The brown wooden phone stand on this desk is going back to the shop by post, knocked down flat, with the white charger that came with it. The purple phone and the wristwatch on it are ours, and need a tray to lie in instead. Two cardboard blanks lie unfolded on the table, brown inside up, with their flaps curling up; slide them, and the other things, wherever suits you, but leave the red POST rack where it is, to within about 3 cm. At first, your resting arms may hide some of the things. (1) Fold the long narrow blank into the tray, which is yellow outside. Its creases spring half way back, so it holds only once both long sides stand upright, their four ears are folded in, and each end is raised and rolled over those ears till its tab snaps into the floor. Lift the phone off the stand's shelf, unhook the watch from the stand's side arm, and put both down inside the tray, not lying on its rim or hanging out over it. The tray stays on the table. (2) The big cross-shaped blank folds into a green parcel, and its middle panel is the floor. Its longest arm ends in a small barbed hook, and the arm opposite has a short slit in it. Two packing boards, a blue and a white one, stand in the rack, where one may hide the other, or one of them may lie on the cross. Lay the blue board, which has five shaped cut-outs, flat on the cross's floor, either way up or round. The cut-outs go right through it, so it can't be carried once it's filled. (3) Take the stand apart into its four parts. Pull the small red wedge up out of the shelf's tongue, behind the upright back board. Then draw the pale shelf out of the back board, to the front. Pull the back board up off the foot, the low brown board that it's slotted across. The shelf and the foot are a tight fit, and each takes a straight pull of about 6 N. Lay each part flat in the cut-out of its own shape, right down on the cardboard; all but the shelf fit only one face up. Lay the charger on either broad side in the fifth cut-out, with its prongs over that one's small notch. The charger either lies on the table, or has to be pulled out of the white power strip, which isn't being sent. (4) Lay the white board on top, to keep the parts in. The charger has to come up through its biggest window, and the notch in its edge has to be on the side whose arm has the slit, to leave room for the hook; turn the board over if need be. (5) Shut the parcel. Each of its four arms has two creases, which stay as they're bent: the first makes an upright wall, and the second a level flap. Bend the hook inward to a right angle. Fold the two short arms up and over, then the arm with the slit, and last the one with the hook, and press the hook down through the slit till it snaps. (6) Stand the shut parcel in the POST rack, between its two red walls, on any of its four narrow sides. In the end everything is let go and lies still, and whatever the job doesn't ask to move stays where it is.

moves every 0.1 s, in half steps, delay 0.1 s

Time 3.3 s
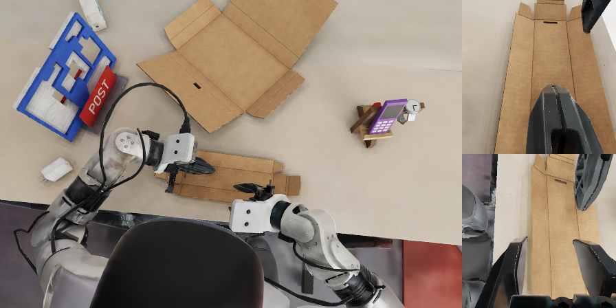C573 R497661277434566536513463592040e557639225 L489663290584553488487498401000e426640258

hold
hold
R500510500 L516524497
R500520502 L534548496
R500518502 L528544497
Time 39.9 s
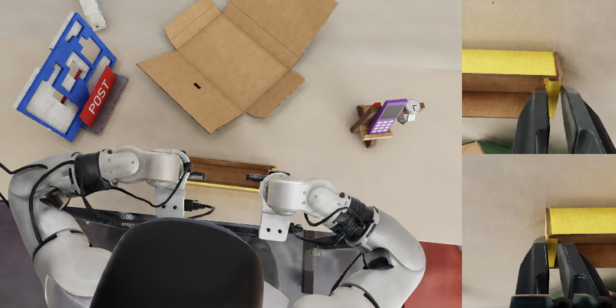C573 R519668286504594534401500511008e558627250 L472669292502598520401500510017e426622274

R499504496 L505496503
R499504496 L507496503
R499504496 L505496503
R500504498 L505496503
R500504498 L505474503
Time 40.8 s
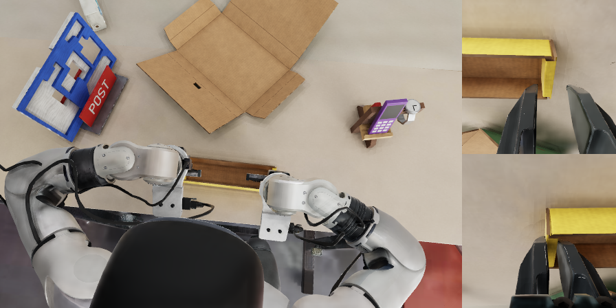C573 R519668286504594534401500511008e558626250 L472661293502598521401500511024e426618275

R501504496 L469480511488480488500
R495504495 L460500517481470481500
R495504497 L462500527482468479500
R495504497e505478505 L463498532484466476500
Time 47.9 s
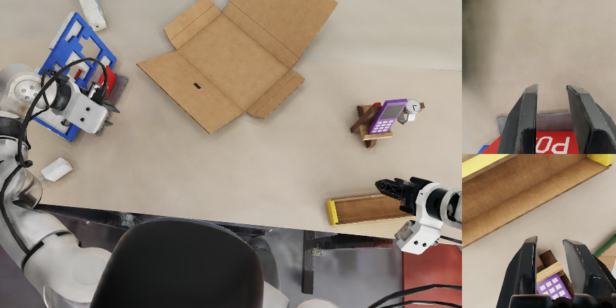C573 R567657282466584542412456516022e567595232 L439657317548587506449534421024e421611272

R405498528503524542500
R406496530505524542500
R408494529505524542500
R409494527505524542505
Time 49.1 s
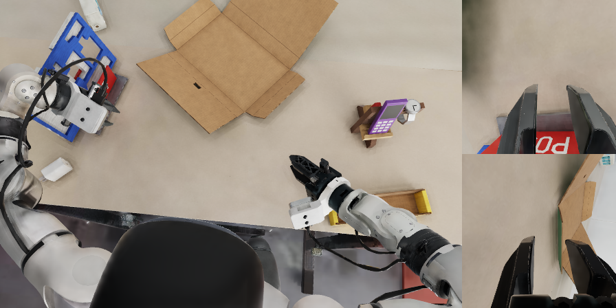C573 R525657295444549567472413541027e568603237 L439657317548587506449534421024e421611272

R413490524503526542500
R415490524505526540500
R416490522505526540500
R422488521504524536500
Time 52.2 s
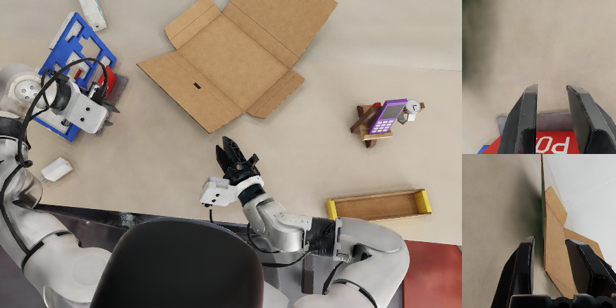C573 R491656305454518587536414537027e552631253 L439657317548587506449534421024e421611272

R471514555
R484512553501504496500
R496508537
R498504525
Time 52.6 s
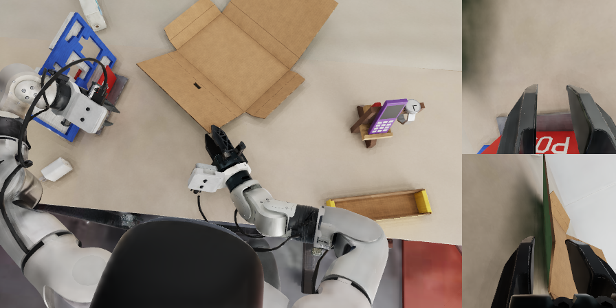C573 R485658312454518587536414536027e547634256 L439657317548587506449534421024e421611272

R502502514
R504500510
R503498506500502500494
R503496506500502500494
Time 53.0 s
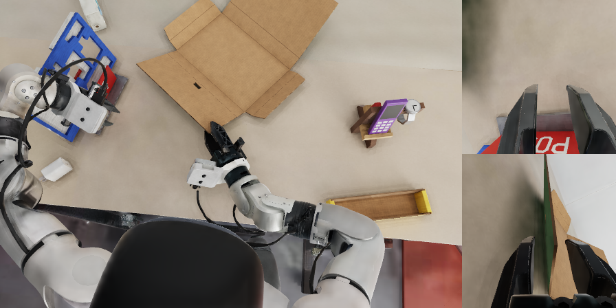C573 R485659314454518587536414537026e546634257 L439657317548587506449534421024e421611272

R503498506
R501498504
hold
hold
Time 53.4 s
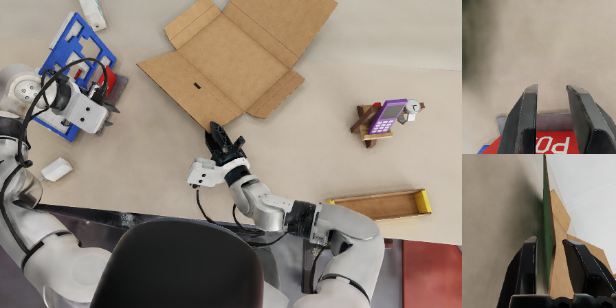C573 R485659314455518587536414537022e546634257 L439657317548587506449534421024e421611272

R502498502502500500488
R502500502500500500488
R500500502500500500494
hold
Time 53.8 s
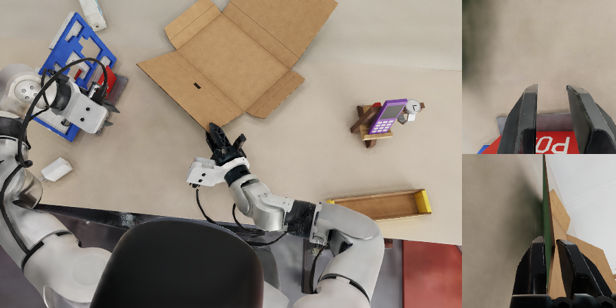C573 R485659314455518587536414536011e546634257 L439657317548587506449534421024e421611272

hold
hold
R500500500500500500489
R500500500500500500489
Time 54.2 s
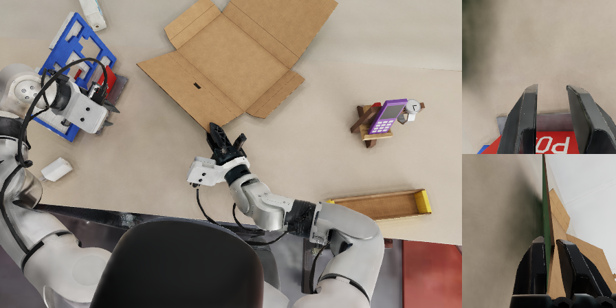C573 R485659314455518587536414536006e546633257 L439657317548587506449534421024e421611272

hold
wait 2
R514500471500492500498
R525500445500482500498
R520500448500484500498
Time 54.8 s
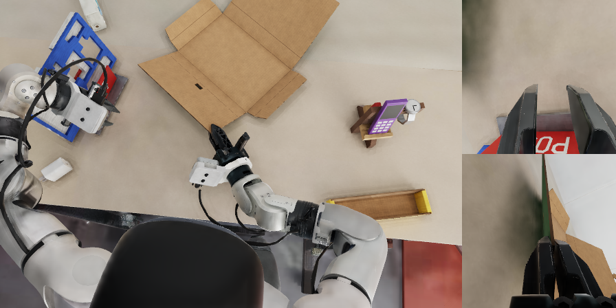C573 R488658313454518587535414536002e548633256 L439657317548587506449534421024e421611272

R510498440500480502498
R517498430498478502498
R519500444500482502498
R514498439499480504498
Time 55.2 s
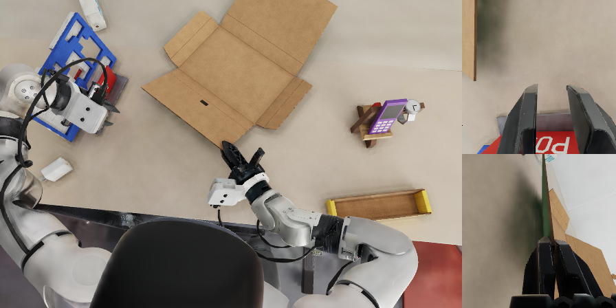C573 R493658304446519582530413540002e556629251 L439657317548587506449534421024e421611272

R517500430499476504498
R520500446500482502498
R515498441499480504498
R521498432499476504498
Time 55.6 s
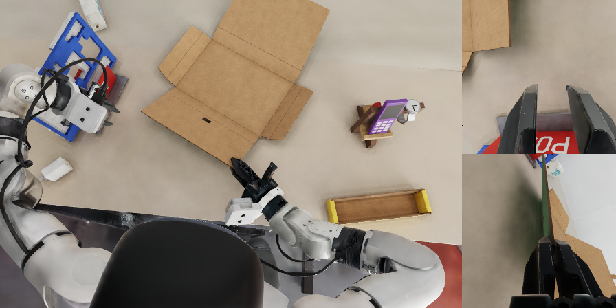C573 R497658295437518575526413543002e562624245 L439657317548587506449534421024e421611272

R523500445498484502498
R518500438499480504498
R525502433498478502498
R527504445498482500498
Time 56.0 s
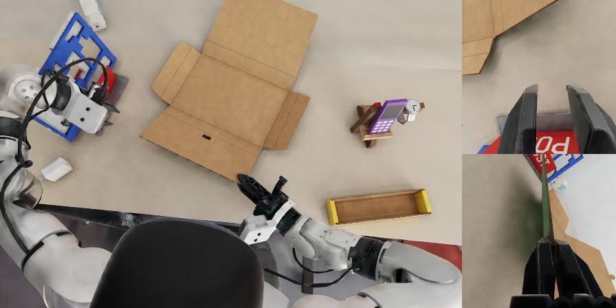C573 R501657286428518567521413545002e565619241 L439657317548587506449534421024e421611272

R525504441496480503498
R532504434496478503498
R530506446496484501498
R528506447496482503498
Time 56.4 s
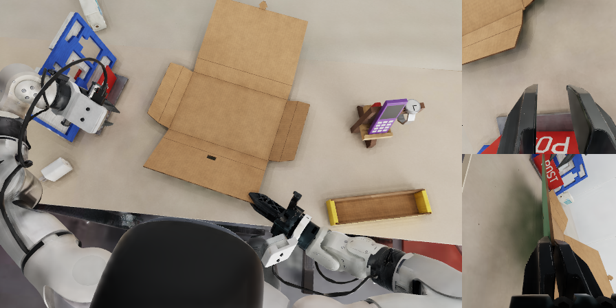C573 R506657277420517558515413547002e568614236 L439657317548587506449534421024e421611272

R528506447496482503498
R534508446494482501498
R522506460494490501498
R519506467494492501498
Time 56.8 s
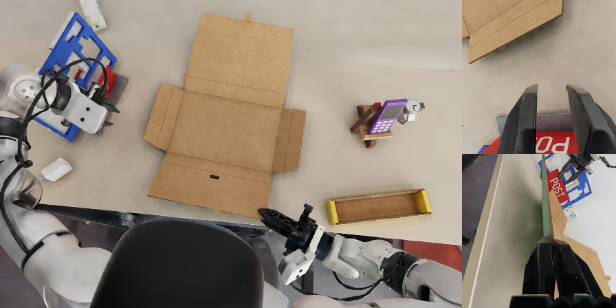C573 R510657269414517548509413548002e568612234 L439657317548587506449534421024e421611272

R519506470496494501498
R521506470494494501498
R518506473494496501498
R516506477494498501498
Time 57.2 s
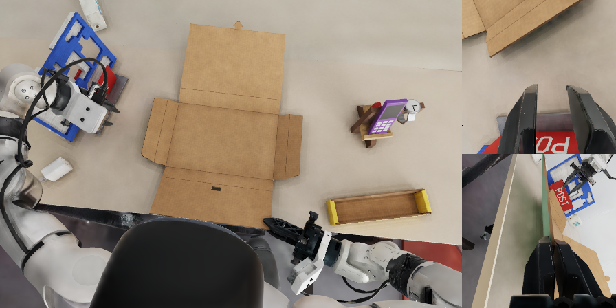C573 R512657265411517542506413548002e569611233 L439657317548587506449534421024e421611272

R516506477494498501498
R517506479494498501498
R516506477494498501498
R515506481
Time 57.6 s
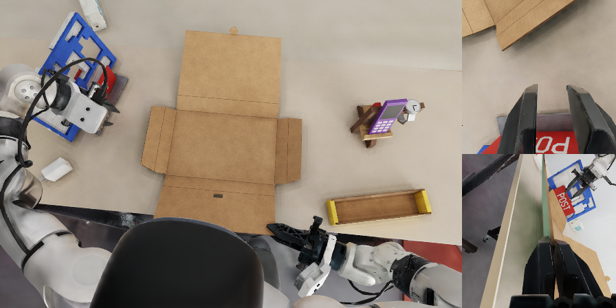C573 R513657262409516539505413548002e569610233 L439657317548587506449534421024e421611272

R512506486
R509506490494504499498
R507506493494504499498
R507506493494504499498
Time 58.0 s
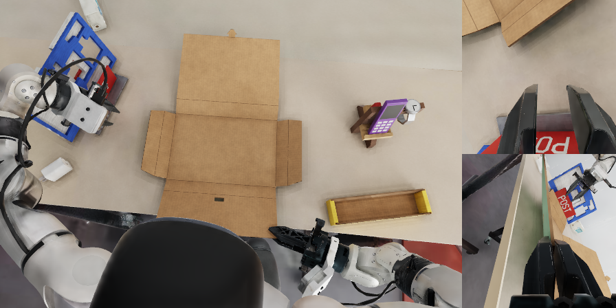C573 R514657261409516538504413548002e569610233 L439657317548587506449534421024e421611272

R505506493494504501498
R505504493
R504504497
R504502499
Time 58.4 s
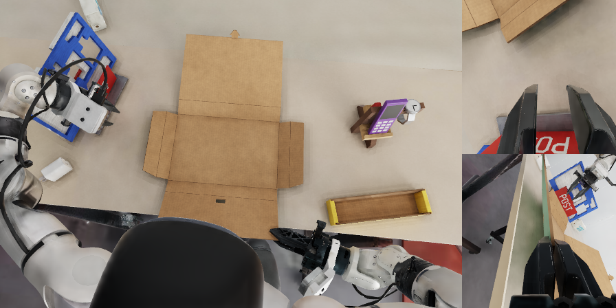C573 R515657260409517538505413550002e569610232 L439657317548587506449534421024e421611272

hold
hold
hold
hold
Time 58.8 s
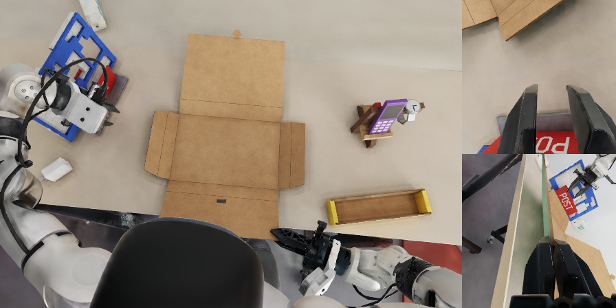C573 R515658260409517539505414550002e569610232 L439657317548587506449534421024e420611272

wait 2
R500500500500500500514 L494488503512490498507
R500500500500500500513 L489476506522478498507
R500500500500500500524 L485472505526472500511
R500500500502500500516 L493472507528472497508
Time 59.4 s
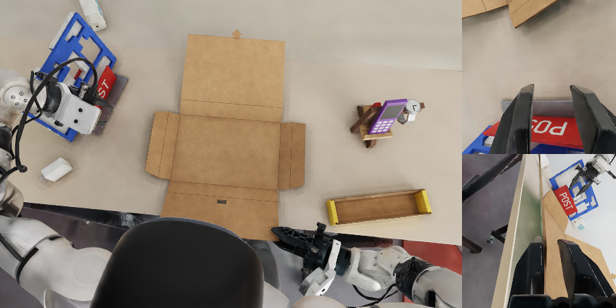C573 R515658260409517539505414551017e569610232 L436653318548586519456541420031e416607266

R521496491502500500509 L491470510530470497512
R543492481 L490468512530470497508
R558490472 L490468512530470497511
R560490470 L487470510530468497508
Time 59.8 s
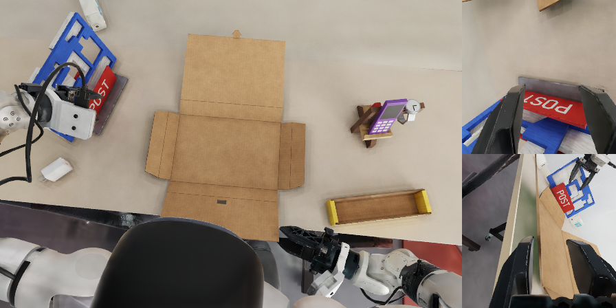C573 R520656259410516541507413550028e569609231 L434648319543580541471556422046e412599256

R549486488493504505500 L483474509530466499511
R538484508489512510500 L485476509530468497508
R525478528485522517509 L483480509530468497511
R519474541483528519509 L481484507528466497508
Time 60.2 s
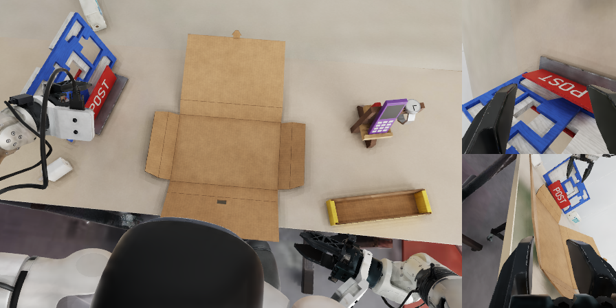C573 R528654257411514543512416553030e569607230 L431642321534570563486570430059e411592249

R516472548481530521511 L479488506528466497500
R516474550481530521506 L477490506528466497500
R517472552482530523509 L474494504528466499500
R517472554482532523506 L472496505528466499500
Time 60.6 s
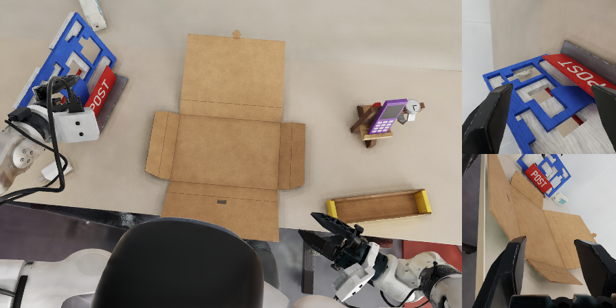C573 R530649265418509557532425558043e569606230 L428639322522556580500582443065e412589246

R519472554480532524508 L470500503528466499500
R523472555480534526506 L470504503528466499500
R529472554480534526509 L474510502526466500500
R533474551482534523506 L474510502527466502500
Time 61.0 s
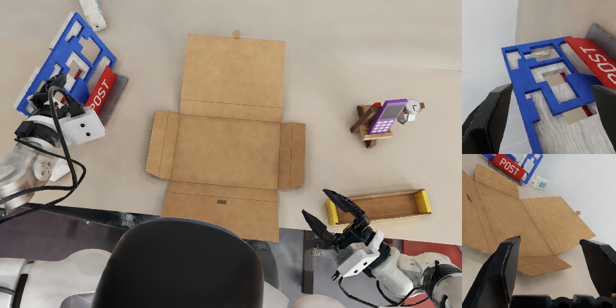C573 R534645274430506571553438558053e569606231 L424637324505539592512591460065e412590247

R536476549482532523506 L474508500527466502500
R538480544482530523500 L472508501529466501500
R542482544482530523500 L471508499529466501500
R547484541484530523500 L471506499527466502500
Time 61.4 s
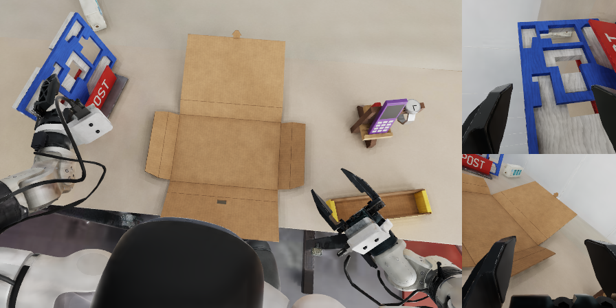C573 R540641283443507582571453553060e569604231 L421638325487523597519596480065e411597252

R553488540484528523500 L477504498517476503500
R555490538485528521500 L486502498509488505500
R561490541483528521500e500492490 L494498499503498504500
R565492540482530523500e500490486
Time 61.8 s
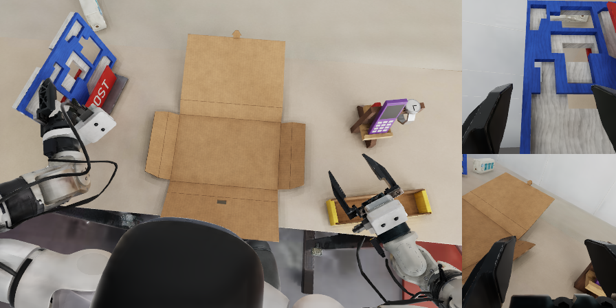C573 R548639289457510590584467544060e569602231 L418639324474514596521597491065e411602256

R573488547484532523500
R569484549485530523500
R546490533490520516500
R541492528490518514500 L500496502
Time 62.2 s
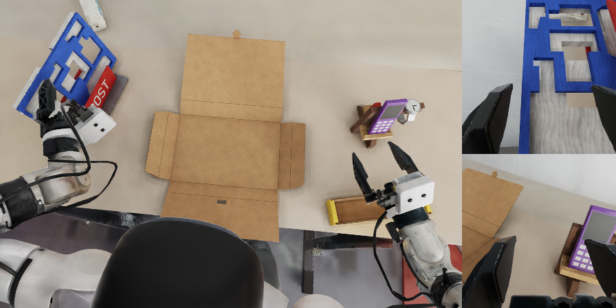C573 R560638296472515595594483530060e569600229 L418639324474514596521597491065e411602256

R535490527492516513500
R539488530492518513500
R524490520495510509500
R519490519497508507500
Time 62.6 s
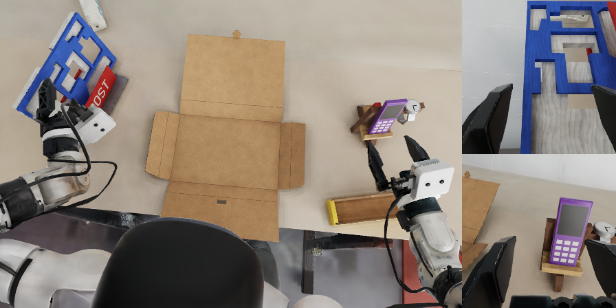C573 R567638300482520596598492520060e568598229 L418639325475514596520598491065e411602256

R517488519499506506500
R517486519499508506500
R517486517499506504500
R515486518499504504500
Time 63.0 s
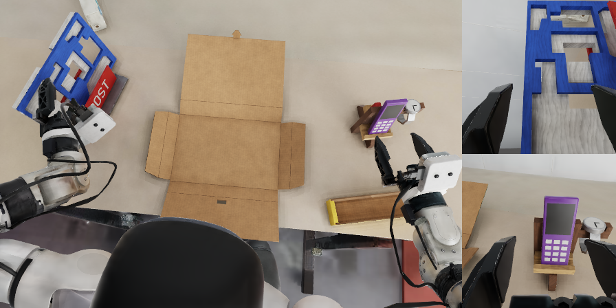C573 R570638302486523596599497515060e568598229 L418639325475514596520598491065e411602256

R513486518501504504500
R515486518501506504500
R511484516
R506486513
